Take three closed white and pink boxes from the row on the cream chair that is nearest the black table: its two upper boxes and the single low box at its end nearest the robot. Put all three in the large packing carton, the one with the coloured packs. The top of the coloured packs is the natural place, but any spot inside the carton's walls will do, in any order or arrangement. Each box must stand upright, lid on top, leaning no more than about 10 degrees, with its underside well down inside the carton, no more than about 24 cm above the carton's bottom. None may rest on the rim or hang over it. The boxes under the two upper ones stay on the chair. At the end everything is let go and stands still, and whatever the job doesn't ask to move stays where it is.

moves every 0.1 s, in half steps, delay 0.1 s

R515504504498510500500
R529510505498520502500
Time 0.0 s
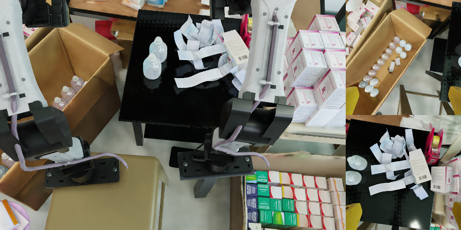C564 R546642388497586551600499507094 L429645379495587549600501508094

R550516510497536505500
R565522512495546505500
R571526515493552505500
R573528515493556505500
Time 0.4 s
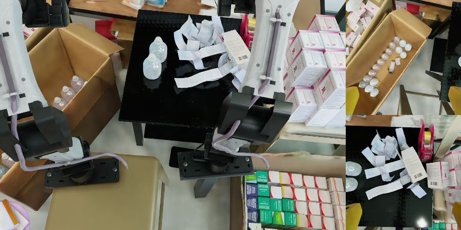C564 R553644389503587549600501492094 L429645379495587549600501508094

R575526514493556505500
R577526512495558505500
R579522514494558503500
R579518514496558503500
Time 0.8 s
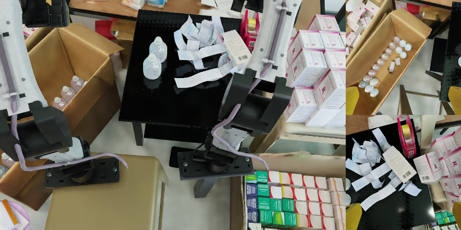C564 R565650391513590541593504463094 L429645379495587549600501508094

R579516514498558502500
R579510514500560500500
R579506516500560500500
R581508515500560500500
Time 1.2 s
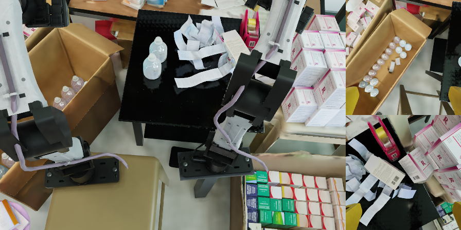C564 R575655392521592533579504439094 L429645379495587549600501508094

R581512512498560500500
R576516508498558500500
R576516508498558500500
R574518508496560501500
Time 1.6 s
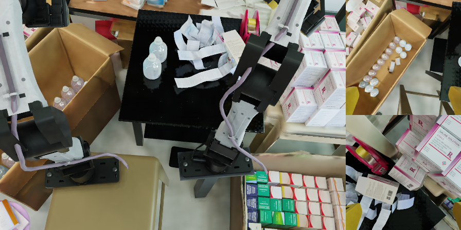C564 R585658394525594524562504421094 L429645379495587549600501508094

R574520508496560499500
R574522508498560498500
R555512503499544496500
R551510500499542496500
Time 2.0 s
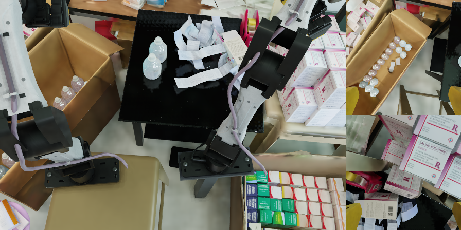C564 R594663396528595513538501408094 L429645379495587549600501508094

R547508501499538496500
R551512504499538496500
R540510500497530496500
R535508501497526496500
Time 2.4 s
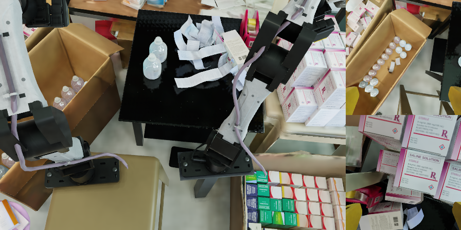C564 R599666397528596507523500403094 L429645379495587549600501508094

R532504499499524494500
R535504501499522494500
R534506497499520496500
R532506499499520496500
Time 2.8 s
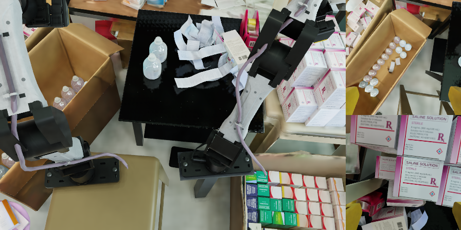C564 R602668397528596503513499401094 L429645379495587549600501508094

R532506497497520496500
R530506499497520494500
R526504498499514494500
R522500497499510494500
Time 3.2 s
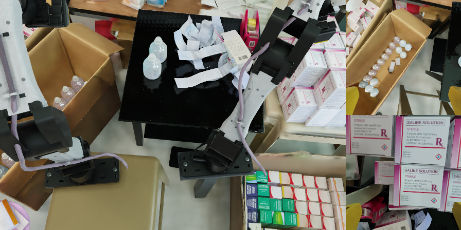C564 R604669398527596500506498400094 L429645379495587549600501508094

R517496495499508494500
R518496497499506494500
R517498495499506494500
R517498495499506494500
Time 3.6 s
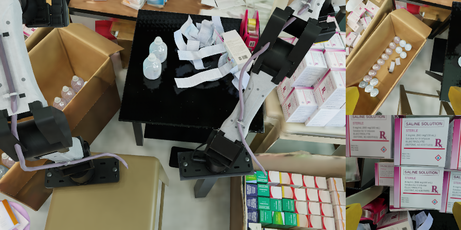C564 R604669398528596500505499400094 L429645379495587549600501508094

R514500496499504496500
R510500498
R506498501
R505498503
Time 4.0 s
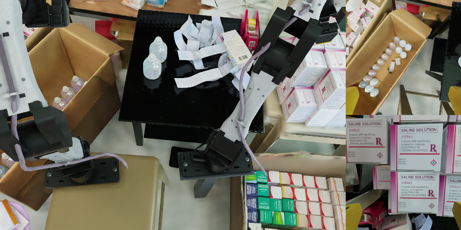C564 R606669397529596499503498400094 L429645379495587549600501508094

hold
hold
hold
R508506497497502494500
R513510494496504490500
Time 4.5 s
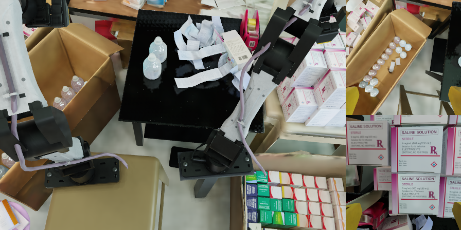C564 R607669397531595500502499400094 L429645379495587549600501508094

R512514488492504489500
R503518483491504495500
R500514486495502497500
R496514488
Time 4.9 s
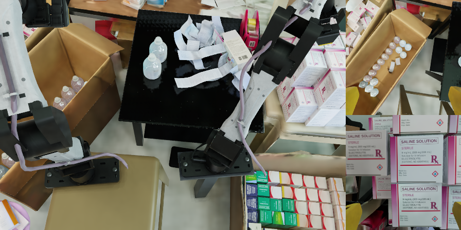C564 R609672397534594497501496400094 L429645379495587549600501508094

R494512487
R494504487
R492492487
R492484487
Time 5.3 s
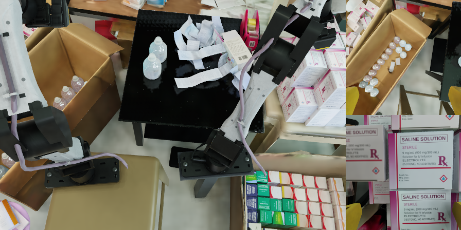C564 R609677397534594495500494400094 L429645379495587549600501508094

R492480487
R492478487
R492478487
R492478489
R494482491
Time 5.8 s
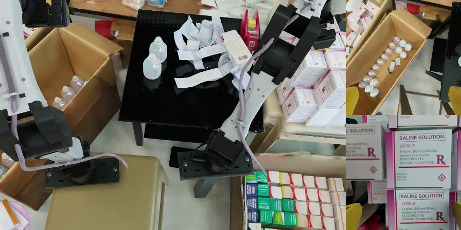C564 R609676397534594495500495400094 L429645379495587549600501508094

R497492494
hold
hold
hold
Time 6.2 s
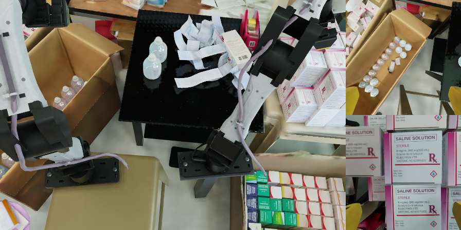C564 R609674396535594496500496400094 L429645379495587549600501508094

hold
R500508500
R500514500
R500512500
R500510500
R500510500
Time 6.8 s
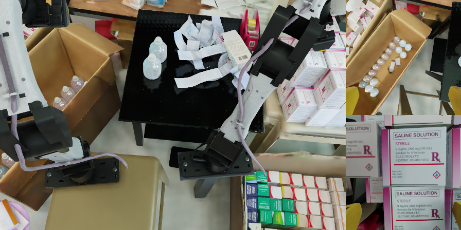C564 R609677396534594495500495400094 L429645379495587549600501508094

R500508500
R500504498
R498506498
R500500500
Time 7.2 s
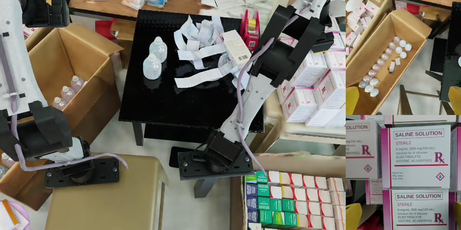C564 R609678396535594496500496400094 L429645379495587549600501508094

hold
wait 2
R501500506500500500494
R500500512500500500494
R501500520502500500488
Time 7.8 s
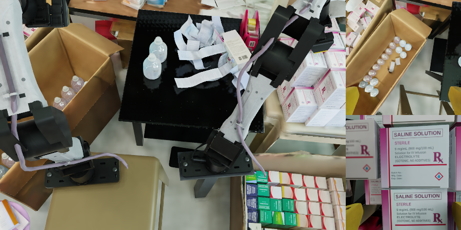C564 R609678395535593496500496400090 L429645379495587549600501508094

R500504528502500500488
R498514527498500502488
R498524525496500503491
R498530523498498502495
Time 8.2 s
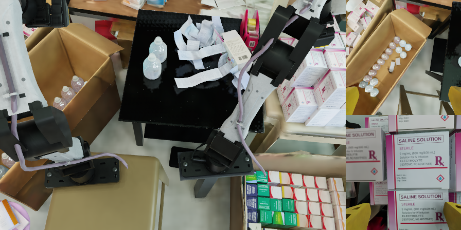C564 R610677397536593497499497400074 L429645379495587549600501508094

R495530521
R493530521
R488536516497498505500
R488542516495498505500
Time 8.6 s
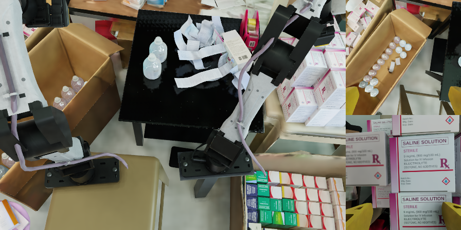C564 R611677398537593498498498400071 L429645379495587549600501508094

R486542516495498505500
R486540516495496507500
R484540517495496507500
R484538517497496507494
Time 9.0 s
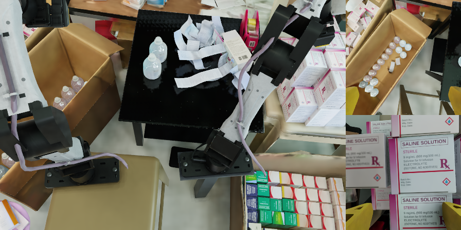C564 R611677398538592497498498400071 L429645379495587549600501508094

R484538517497496507494
R482538517497496509488
R481536519497496509488
R481538519498496511488
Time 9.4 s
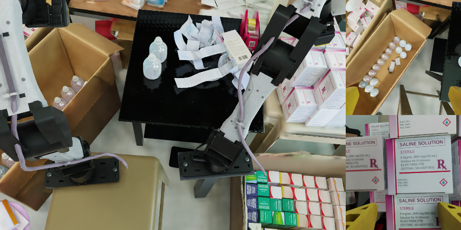C564 R612677397540592496498497400059 L429645379495587549600501508094

R479538522500496510488
R479538522500496510488
R479538522500496512488
R477538522500496512488
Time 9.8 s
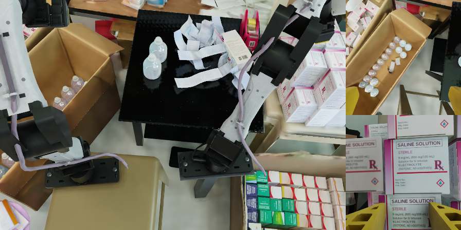C564 R612677397540591495497496400041 L429645379495587549600501508094

R477538522500496512488
R477538522500496512488
R477538522500496512488
R477540522500496512488
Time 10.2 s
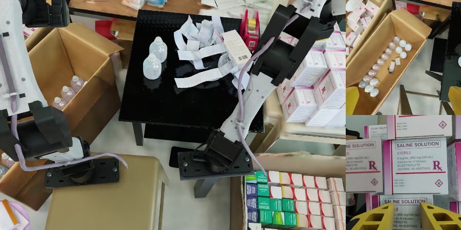C564 R612677397541591495497496400023 L429645379495587549600501508094

R477538522500494512489
R477540522500494512491
R477540520498494512493
R475540518498494512495
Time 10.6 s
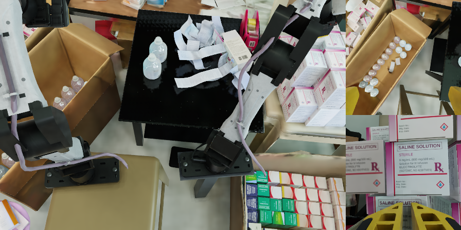C564 R612677398541591496497497400005 L429645379495587549600501508094

R475540518498494512500
R475540518496494515500
R476538514496496513500
R478538512496496513500
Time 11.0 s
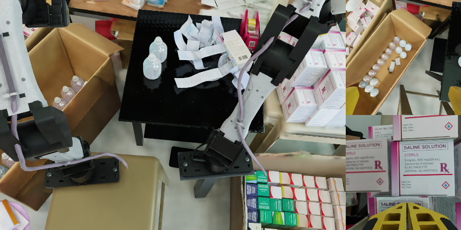C564 R612677398541591497498498400000 L429645379495587549600501508094

R480534511496496513500
R480532511496496513500
R480532511496496513500
R480532511496496513500
R480532513496496513500
R482532513498496512500
R482532513498496512500
R481532511496496513500
R481532511496496513500
R481532511496496513500
R483516511496498515500
R487500508497500519500
R490488514501502518500
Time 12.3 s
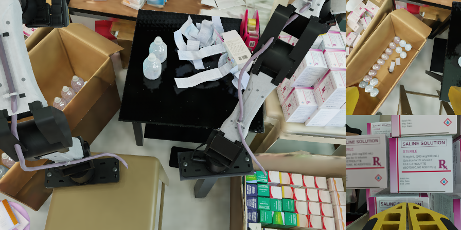C564 R610677398537593495498495400000 L429645379495587549600501508094

R495478519504504515500
R494474525508504511540
R493476530507506507540
R494488523505504505540
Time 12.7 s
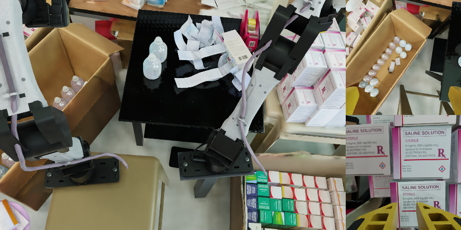C564 R608673399530595494498495400029 L429645379495587549600501508094

R499500518505504503540
R498506512502502502539
R498504511502500502519
R499504508502500500505
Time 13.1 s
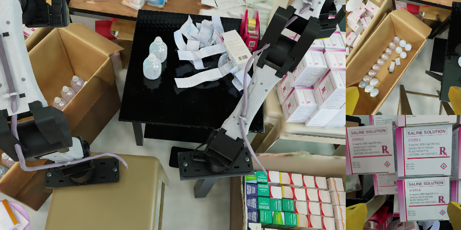C564 R608672400528596495496496400087 L429645379495587549600501508094

R499504508
R499504508
R499504508
R499504506
R499502506
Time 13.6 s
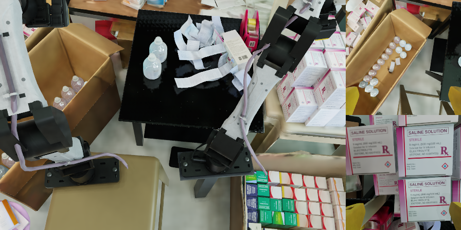C564 R608672401528596495496496400087 L429645379495587548600501508094

R498498502
R498500500
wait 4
R504500489496498499506
R507502483493496495506
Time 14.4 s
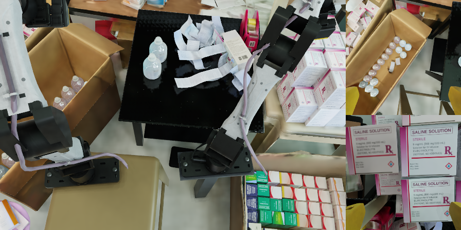C564 R608672401528596496496497400089 L429645379495587548600501508094

R510502476493494493500
R513492470493492491500
R513478470496494488500
R514472472498494486500
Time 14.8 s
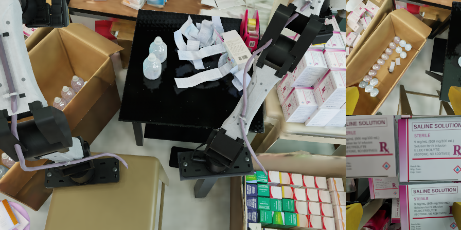C564 R608677401528596492498493400093 L429645379495587548600501508094

R514478472498496488500
R514482473496496490500
R513478478499498492500
R511478480499498492500
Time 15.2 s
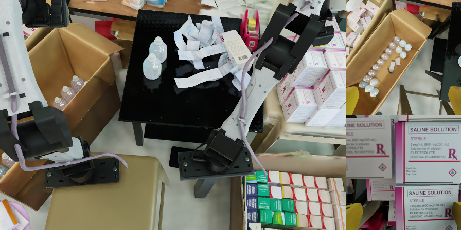C564 R609678400530595493500492400093 L429645379495587548600501508094

R509478480499500492500
R509476480499500494500
R509476480499500494500
R509478482
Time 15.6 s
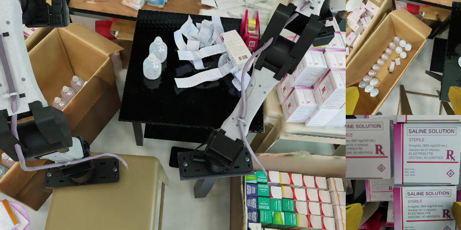C564 R609677399531595492501492400093 L429645379495587548600501508094

R508484485
R506492489
R501500494
hold
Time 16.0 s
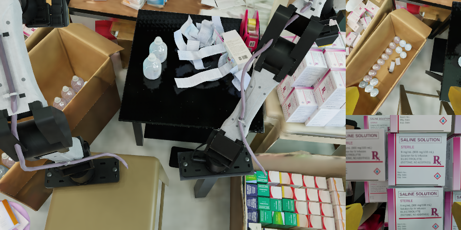C564 R610674397534594493501492400093 L429645379495587548600501508094

hold
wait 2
R500506500
R500512502
R500512502
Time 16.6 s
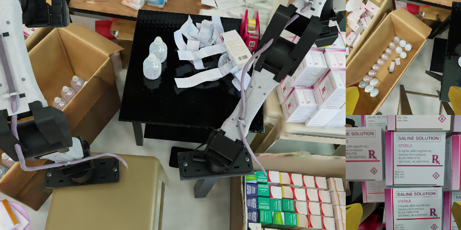C564 R609676396533594491501490400093 L429645379495587548600501508094

R503510506
R503508504
R503506506
R503506504
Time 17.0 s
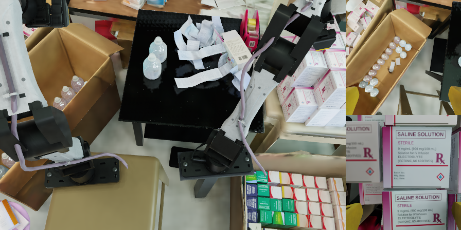C564 R609678396533594491501490401093 L429645379495587548600501508094

R503506506
R503506504
R503508504
R503512504
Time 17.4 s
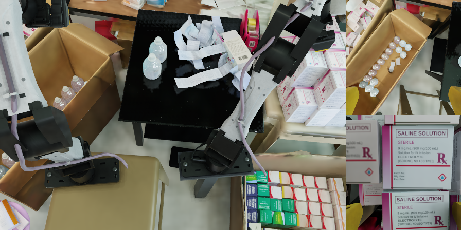C564 R610679396533594492501491400093 L429645379495587548600501508094

R500500500
hold
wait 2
R500500502500500500494
R500500502500500500494
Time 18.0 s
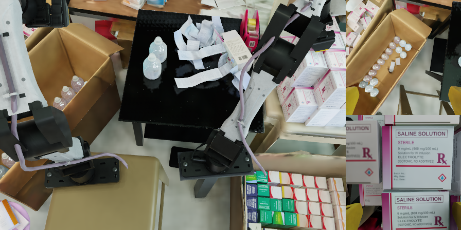C564 R610679396534594492501491400092 L429645379495587548600501508094

R500500502500500500495
hold
hold
hold
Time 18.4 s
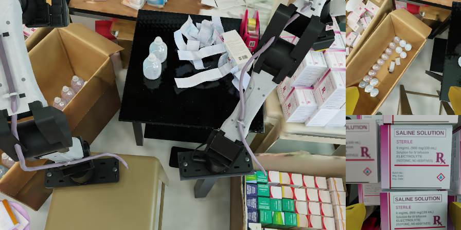C564 R609679396534594492501491400086 L429645379495587548600501508094

R503500504502500500494
R503500504502500500494
hold
hold
hold
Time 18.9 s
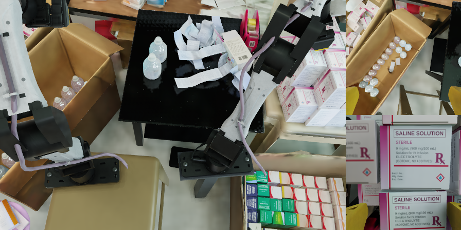C564 R610679396534594492501491400081 L429645379495587548600501508094

hold
R501500504500500500494
R500500502500500500494
hold
R498506500
R498506500
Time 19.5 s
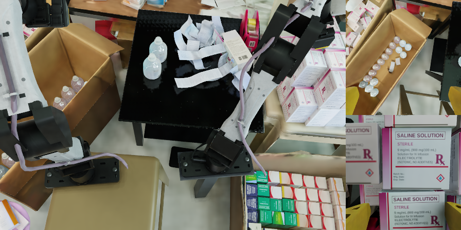C564 R610678396534594492501492400076 L429645379495587548600501508094

R498506500
R498504500
R498504500
R498504500
R500504500
R498504500
R500504500
R500504500
R500504500
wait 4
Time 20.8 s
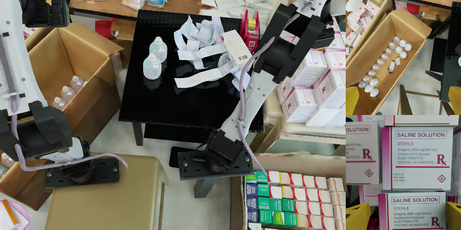C564 R610679396534594492501491400076 L429645379495587548600501508094

hold
R499502504500500500494
R498502511502500500494
R498504512
R498506514
R498508514
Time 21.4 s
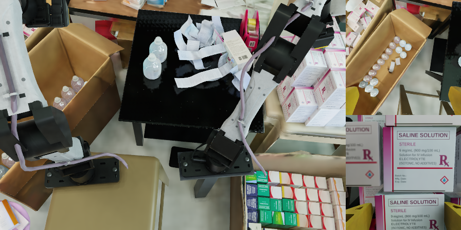C564 R610679397533594491501491400070 L429645379495587548600501508094

R496512515
R495512517
R495514517
R492514515
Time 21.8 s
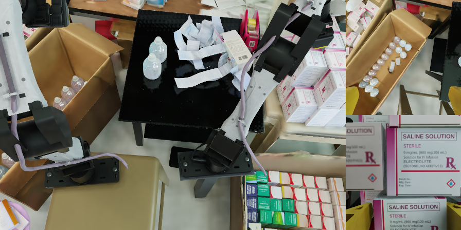C564 R611681398534594492500491400070 L429645379495587548600501508094

R492512511
R491508507
R491508507
R491508507
R491508507
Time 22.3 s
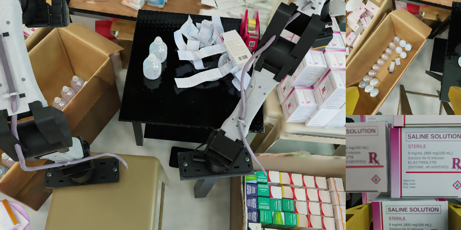C564 R611681399534594492500492400070 L429645379495587548600501508094

R490508504
R492508501
R496504499
hold
